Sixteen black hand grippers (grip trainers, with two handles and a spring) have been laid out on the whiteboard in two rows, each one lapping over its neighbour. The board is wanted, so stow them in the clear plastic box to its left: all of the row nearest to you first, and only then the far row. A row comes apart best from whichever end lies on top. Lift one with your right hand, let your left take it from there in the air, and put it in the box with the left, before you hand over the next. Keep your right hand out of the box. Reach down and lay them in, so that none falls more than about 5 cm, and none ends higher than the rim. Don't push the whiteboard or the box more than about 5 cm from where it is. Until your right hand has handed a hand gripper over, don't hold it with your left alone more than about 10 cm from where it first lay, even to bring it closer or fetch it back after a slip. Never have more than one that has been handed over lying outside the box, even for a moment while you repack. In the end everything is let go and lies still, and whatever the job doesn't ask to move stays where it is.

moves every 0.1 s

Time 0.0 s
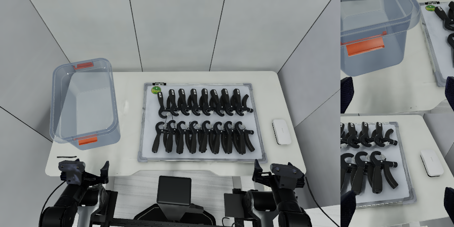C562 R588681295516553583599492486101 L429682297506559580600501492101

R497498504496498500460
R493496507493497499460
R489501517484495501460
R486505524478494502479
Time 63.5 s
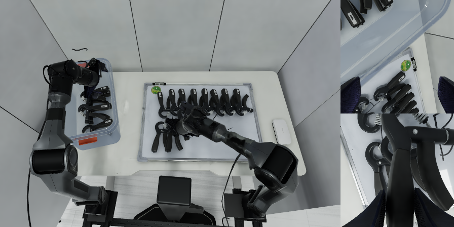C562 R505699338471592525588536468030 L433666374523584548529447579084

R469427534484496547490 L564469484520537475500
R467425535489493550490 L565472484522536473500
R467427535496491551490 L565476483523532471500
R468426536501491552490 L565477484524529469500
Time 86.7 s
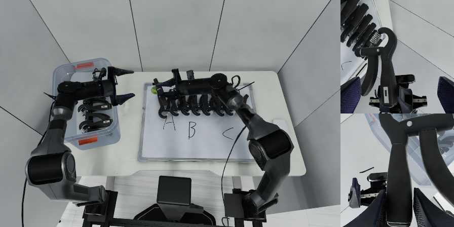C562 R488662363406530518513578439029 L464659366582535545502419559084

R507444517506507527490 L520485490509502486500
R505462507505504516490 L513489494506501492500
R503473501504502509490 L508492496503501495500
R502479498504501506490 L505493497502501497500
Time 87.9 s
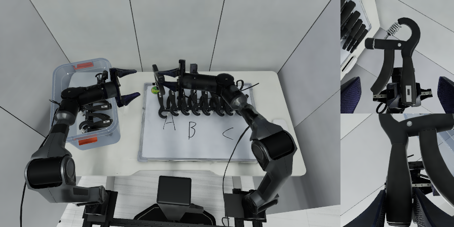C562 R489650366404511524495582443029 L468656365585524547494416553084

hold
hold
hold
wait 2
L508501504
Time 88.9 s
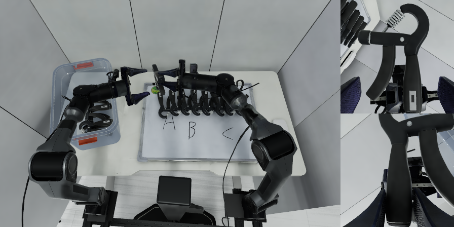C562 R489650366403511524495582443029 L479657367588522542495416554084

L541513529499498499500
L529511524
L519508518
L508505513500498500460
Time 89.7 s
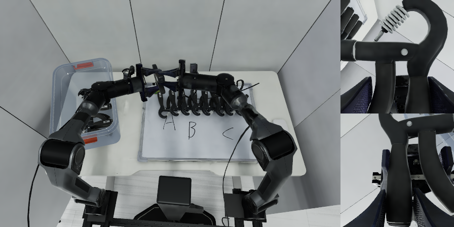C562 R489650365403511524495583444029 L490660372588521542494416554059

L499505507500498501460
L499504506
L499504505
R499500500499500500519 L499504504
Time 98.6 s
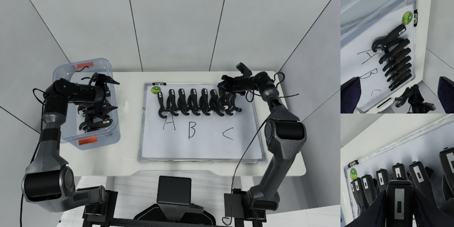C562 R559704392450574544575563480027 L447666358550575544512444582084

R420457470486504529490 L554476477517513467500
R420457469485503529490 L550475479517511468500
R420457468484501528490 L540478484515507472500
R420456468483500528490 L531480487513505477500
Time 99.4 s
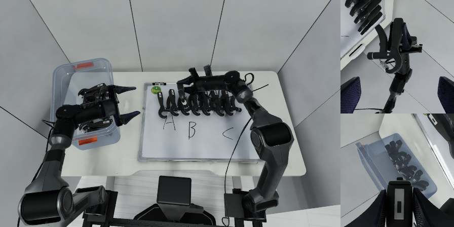C562 R505680377414545525528582450027 L469656346584529545490425566084

R430461471480493523490 L502498502
R438465472481493521490 L502499502
R455471478485493516490 L502498502
R468476482489494512490 L502498502
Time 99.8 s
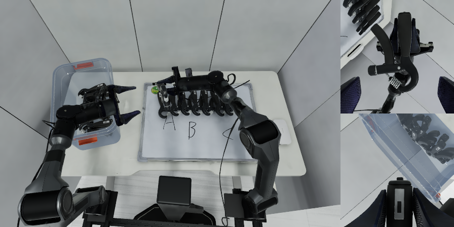C562 R486672371406531514516576437027 L469656346584528546489425565084

R482482487494496507490 L501499501
R491486490496497505490
R496488493498498504490
R497489493498498503490
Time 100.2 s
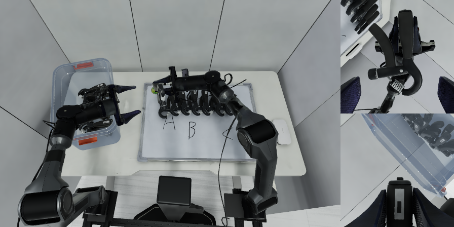C562 R483671371405529513514575435027 L469656346584527546489425565084

R497490493499498503490
R497490493499498503490
R497491494499498502490
R498493495
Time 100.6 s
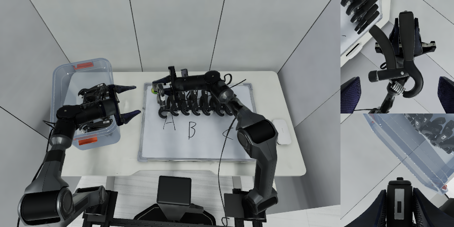C562 R483670370404527511513574434027 L469656346584527546489425565084

R499494497
R500496498
R501497499
R501497499
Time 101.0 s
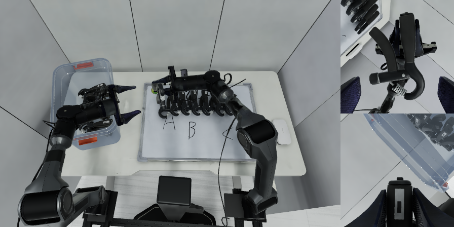C562 R482669369404527511513574434027 L469656346584527546489425565084

R501498500
hold
hold
hold
L508502505500499499500
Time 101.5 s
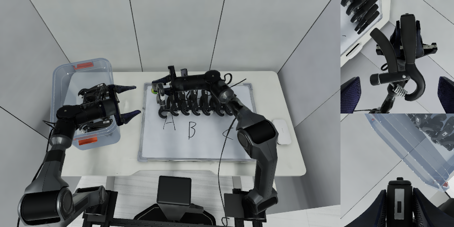C562 R482669369404527511513574434027 L469656346584527546489425565084

L516503510499498498500
L531506519498496497500
L541508527497494496500
L544510528496494497500
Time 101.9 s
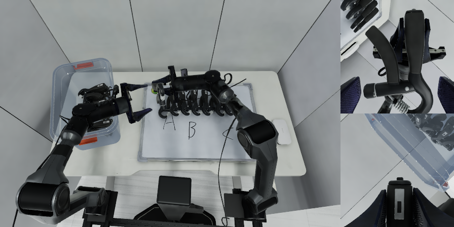C562 R482669369404527511513574434027 L480659351584527547485428567084

L542508527497494498500
L530504520499496499500
L520500515
L509497509502499499460
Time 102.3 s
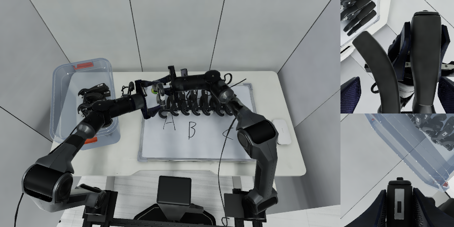C562 R482669369404527511513574434027 L490663356582528550481430569084

L504495505502500499460
L501494502502500500460
L502497499500501499460
L502497499500501499460
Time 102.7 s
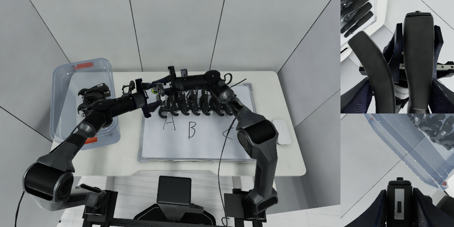C562 R483669369404527510514574434027 L490662358581527551481429567058

L502497499500501499460
L502497499
L502497499
R500500501501500500520 L502497499
R500499501501500501520 L502497499
R500499501501500501517 L501498499
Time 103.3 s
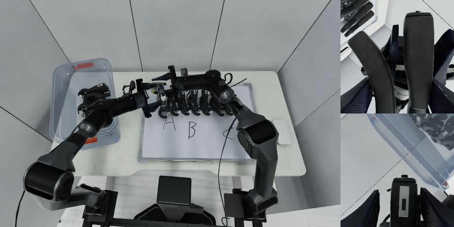C562 R483668369404526510513575435045 L491663358582527551481430569058

L500497499
R500504500 L500496500
R500504500 L499497500
R500504500 L499498500
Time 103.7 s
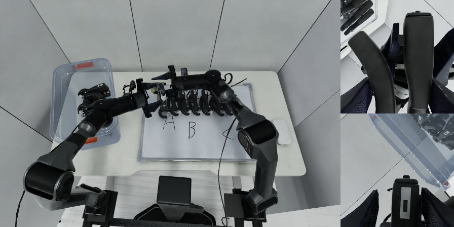C562 R483667369404525510513575435046 L491662358582527551481430569058

R500504500
R500504500
R503503500 L494498498
R507501499 L489496496501500501490
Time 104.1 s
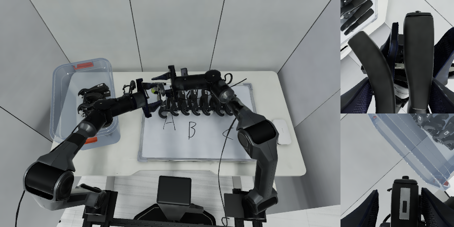C562 R483668369404525510513575435046 L491662358582526550481429568058

R516502499500501498500 L475496493500499506490
R524501500502501497500 L463496491499498510490
R537504501507502494500 L446501492496495519490
R545509501510502490500 L434505494494492527490
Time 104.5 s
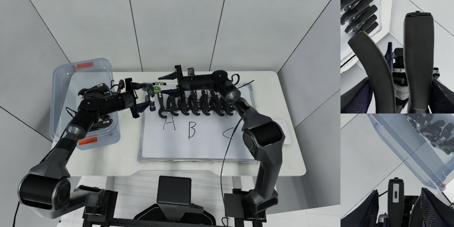C562 R491668370405528515513576437046 L478661356577537552490427568058

R553518502515502485500 L422510498491487534490
R557524504518502482500 L414514500488482539490
R560530505520502479500 L410518502486477541490
R562533508521502477500 L408520503485474541490
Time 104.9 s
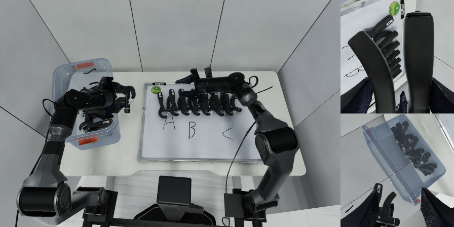C562 R509675370412542523527583451046 L452665356545571555508436576058

R564535510522502475500 L409522504485471540490
R565535511522501474500 L411524504485470540490
R565535510521499473500 L420529505485472537490
R565535510520498472500 L428531505485474535490
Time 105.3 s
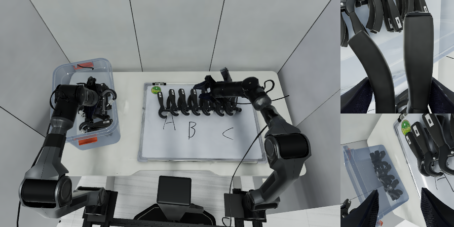C562 R527684373424556533546582467046 L428672356499588548508452588058

R565534510518496472500 L444541503483480527490
R565534510517495471500 L457550501481484520490
R566533510515494471500 L472565497477487510490
R566533510514492470500 L482577492473489504490
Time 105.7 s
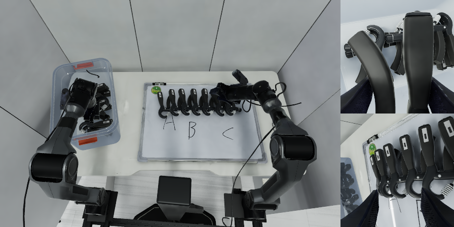C562 R551695376443571542573567486046 L413690357469593521500477597058

R565533509512491471500 L487580489473490500490
R563534508510490472500 L489576487475490499490
R555533506507491475500 L492564488481492498490
R547531505505492478500 L495553490486493498490
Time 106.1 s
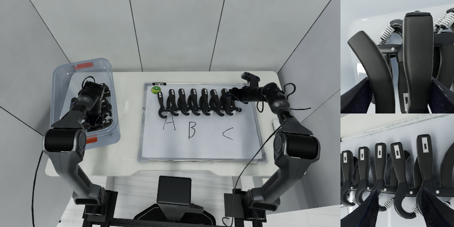C562 R570703378460579546590545501046 L410713354469595493491504599058

R534524503503493484500 L497538493492496499490
R525519502501495488500 L498528497497497500490
R515513500500497493500 L498520499
R509510500499499496500 L498515500
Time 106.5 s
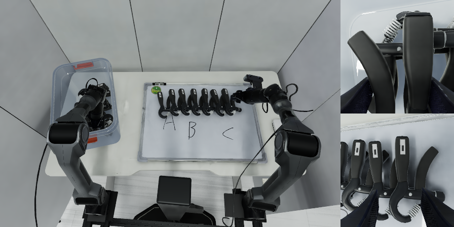C562 R576707379466582546594535507046 L410720352470595487489510599058

R506507500 L498511500
R505507500 L498508500
R505507500 L498506499
R504507501 L498506499
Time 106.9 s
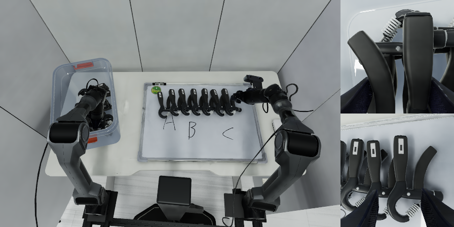C562 R577708379467582546594534507046 L410721353470595487488510599058

R504505501 L498506499
R503503501 L498506499
L498504499
L497502500
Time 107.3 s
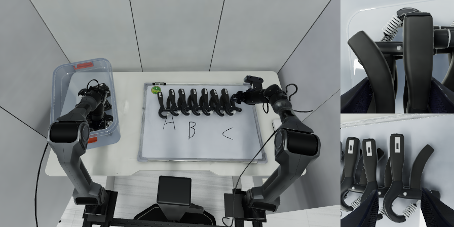C562 R578709379468583545594533507046 L410723352470595487487509599058

L498501500
hold
hold
hold
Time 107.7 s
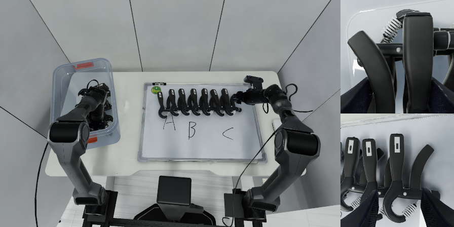C562 R578709379468583545594533507046 L410723352470595487487509599058

hold
R498503507500500500496 L500499500500500500520
R496506513 L500499501500500500520
R490515527499501500500 L500498500500500500515
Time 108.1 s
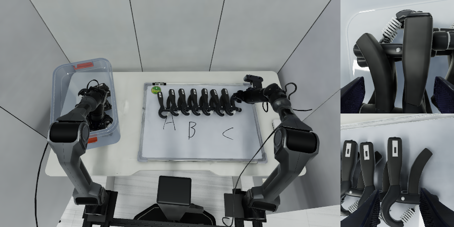C562 R578711382468583545594533506043 L409723352470595488487509599076

R486523537 L501497500
R481531542498501501500 L501495500
R479535541 L500492501
R481532532 L501484501501501500500
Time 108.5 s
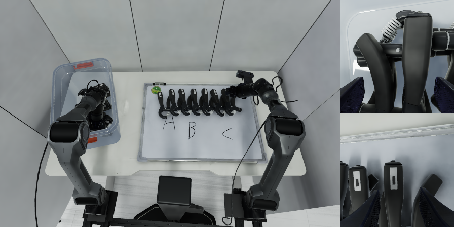C562 R574720393468584544594533504043 L409723352470594488487509599076

R484527524 L502476502502502500500
R488518514 L505463504505505500500
R492511509 L508455506508507500500
R494505505500501500460 L512445508512511500500
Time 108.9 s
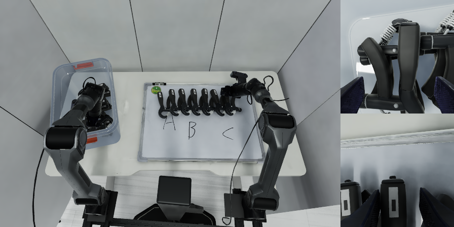C562 R571728400468584544594533504036 L410712354469595495491502600076

R495501503500501500460 L515440509514513500500
R497499501500500500472 L518436510517516500500
R497499501500500500473 L519435510518517500500
R497494500500499500473 L522437508518517498500
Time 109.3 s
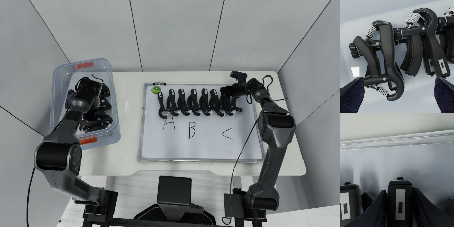C562 R571729400469585544594533503028 L415693358470594518507483598076

R498489500500499500473 L524441506517516495500
R498477498500499501490 L529449502515516488508
R497465496 L535455498513516483508
R488452491499502506490 L543462494512517476500
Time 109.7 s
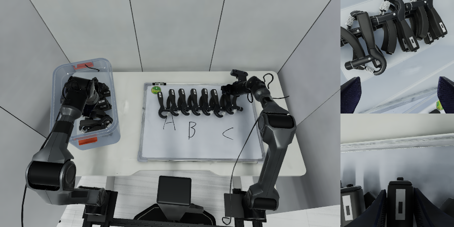C562 R571725400469585543594533503028 L423677358486592536519467593084

R479443487498504510490 L547465492511518472500
R460443481495506517490 L552467491512519469500
R444446477493507523490 L554467492513519467500
R430449473490508528490 L556470491514519466500
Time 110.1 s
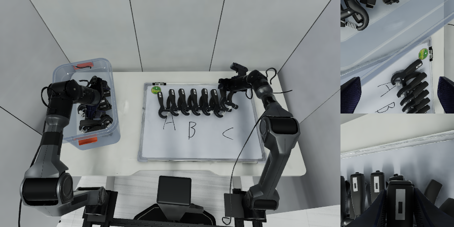C562 R559709396459581542587548494028 L438668354524587543520452585084

R424452469487508530490 L556472491515519466500
R422454466484507531490 L557475491516517465500
R422455465483506531490 L556475491516515464500
R422454464481504531490 L552475492516512465500
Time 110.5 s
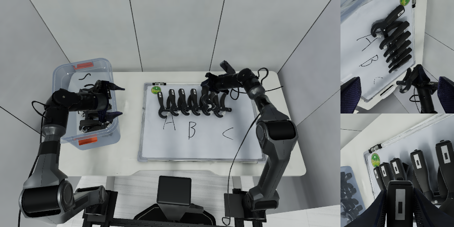C562 R535697389439570537567571477028 L455664349562565544512436576084

R423453464480503530490 L548475492515510466500
R423452464479501530490 L538477494514506470500
R424450465479500529490 L531479496512504474500
R424447465478498529490 L521482498510502481500
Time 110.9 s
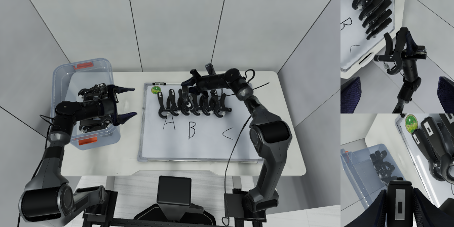C562 R511686380421556526543580458028 L467660347581537544495428569084

R424447465477496528490 L516484499508501487500
R432453468478494525490 L510487499506500492500
R440461470479493522490 L506490500504500496500
R456470475484494517490 L503491500504500498500
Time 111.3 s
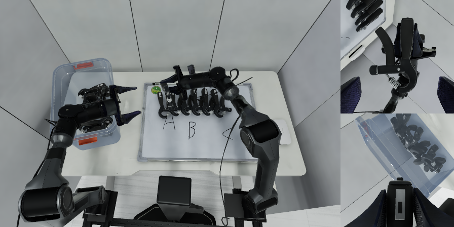C562 R491674373409540515525579444028 L469659347584530546489427567084

R469476480487495513490 L503492499504500498500
R483482486492496508490 L503492499504500498500
R491486490496497505490 L503492499503500498500
R496489492498497504490 L502493500
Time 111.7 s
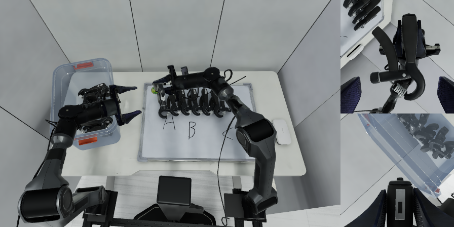C562 R484671371406533510520575437028 L469658347584528546489426566084

R497490492499497503490 L501496500
R497490492499497503490 L500497500
R497490493499497503490 L500498500
R497491494499498503490
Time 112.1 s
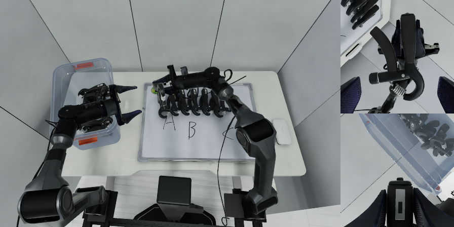C562 R483670370405532508520575437028 L470657347584527546488425565084

R498493495
R499496497
R500498498
R501498499
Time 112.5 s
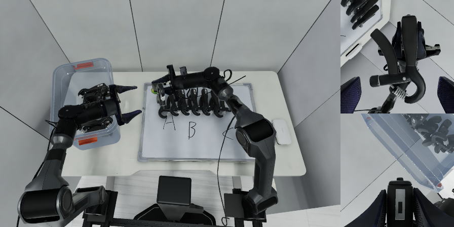C562 R482669369405530507519575437028 L470657347584527546488425565084

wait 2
L508500505
L516501509500498499500
L530505518498496497500
L540509526496495496500
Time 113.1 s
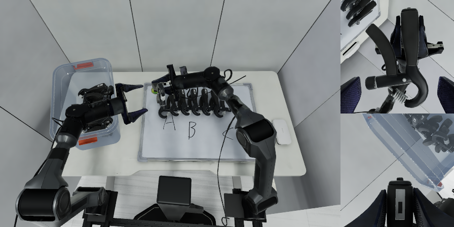C562 R483668369405530507519575437028 L475656348585526547488425565084

L543514529495494497500
L541515528496495499500
L530513521497496500500
L520510515
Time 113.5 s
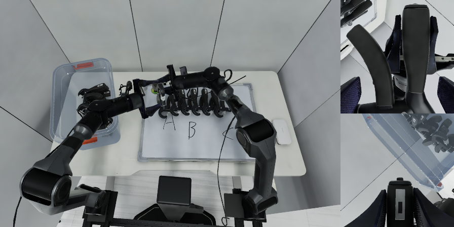C562 R483668369405530507519575437028 L489660356582526550482428567084

L509507509499499500460
L504505505499500500460
L502505503499500501460
L500504503499500501460
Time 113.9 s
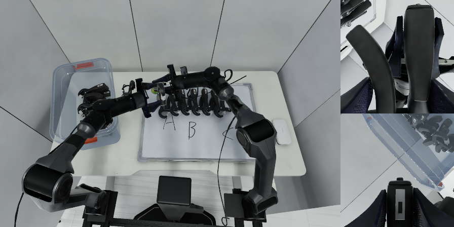C562 R483668369405530507519575436027 L491661357582526551482428567058

L500504503499500500460
L500504503499500500460
L500503502
L500503502
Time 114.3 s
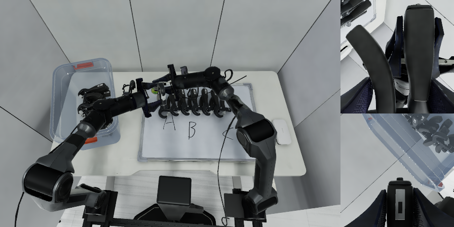C562 R483668369405530508518575436027 L491661357582526551482428567058

R498501499500499499520 L500503502
R498501498500499500520 L500503501
R498501498500499500517 L499503501
L499498499
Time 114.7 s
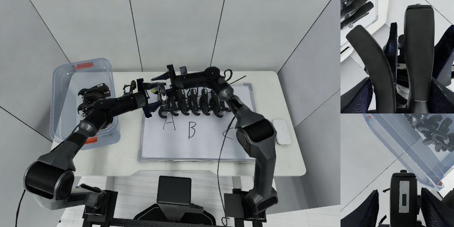C562 R483668369405530507519575436046 L492663358582527550482429568058

L500497499
L500497499
L500497499
L500497499
L500497499
R504500501 L495496497
R507499501 L489495496501500501490
R517499501502500498500 L475494499501499505490
R526500502504501497500 L463494502500498509490
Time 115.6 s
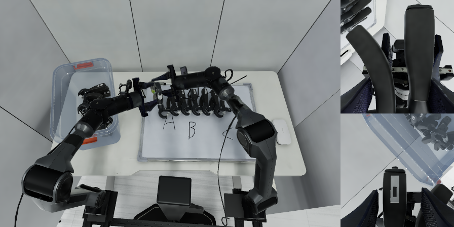C562 R483668368405530506520575437047 L488662358581528552482427566058

R540506505509502494500 L448497511498497516490
R549512508512503491500 L437499519496496523490
R556522509517503487500 L428504527493493529490
R560529510521503483500 L422511532490490533490
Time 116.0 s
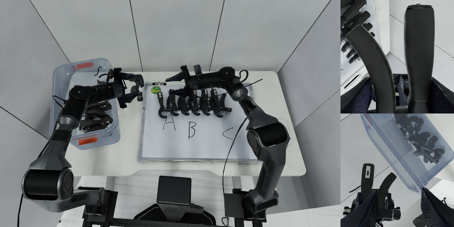C562 R499671369408538512526581447047 L465659367567548557497425566058

R563535510524501480500 L418519535486486535490
R564537513526500479500 L416522536484483536490
R566539514527499477500 L414525536483480536490
R567540515526498476500 L412527537483476536490
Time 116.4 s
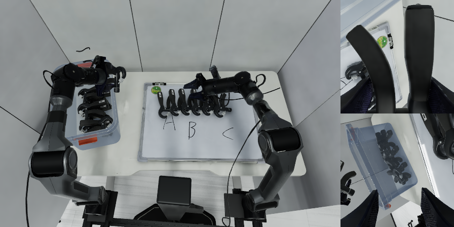C562 R519682371418553521546584471047 L440665380533576556513438577058

R567539515525496475500 L411529536484473536490
R567539514524495475500 L411529536485470537490
R567539514523493474500 L421534532487471533490
R567538513522492474500 L431539529488472529490
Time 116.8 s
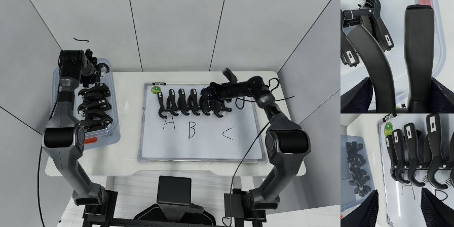C562 R539693374431566529568573496047 L414675392485588545509456589058

R566537513520490474500 L448554523487477520490
R566537512518489474500 L461565518487480513490
R558534510514490476500 L473573512487484506490
R551533508510491479500 L479574509488486503490
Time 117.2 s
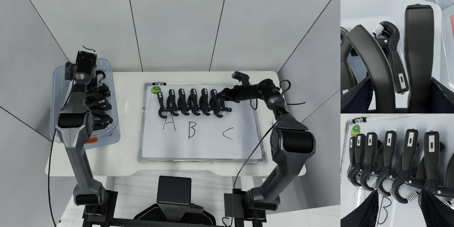C562 R556701376443575535582555517047 L403695398467590529498469595058

R538528505507493485500 L483563506491489502490
R529522504505495489500 L485552504494492502490
R519516503502498493500 L488534502498494503490
R512512502501500496500 L491522503501497503490
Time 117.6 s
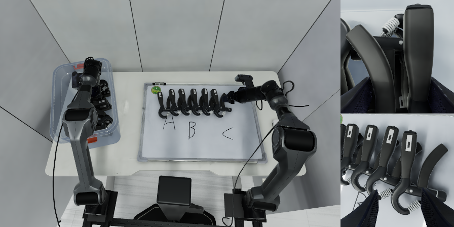C562 R565706377450579535586542527047 L401715399466593516489479597058

R508510502500502497500 L493513503502498503490
R508509502500502498500 L494510502501499503490
R507509502500502498500 L493506502501499503490
R507508502 L493504502501499503490
